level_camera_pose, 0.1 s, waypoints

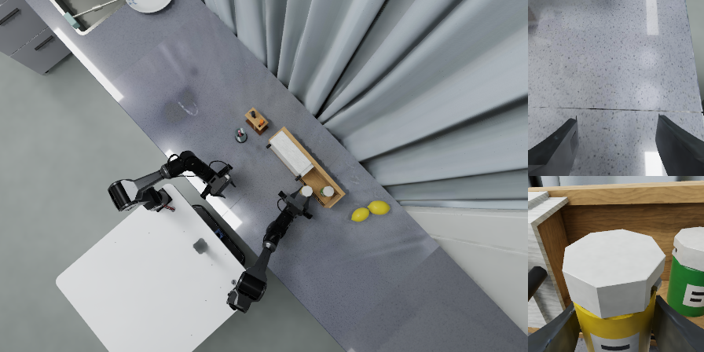R 175 1230 50, 61 22 76, 78 1 -63, 44. L -150 1184 57, 54 71 -45, -66 2 -75, 55. Camera 1299, 0 100 10, 100 0 0
R544807263561522576578501437044 L462796264554571455434502425055

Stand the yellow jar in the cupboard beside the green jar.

R549810268561524576578501438000 L462796264553572455434502425055
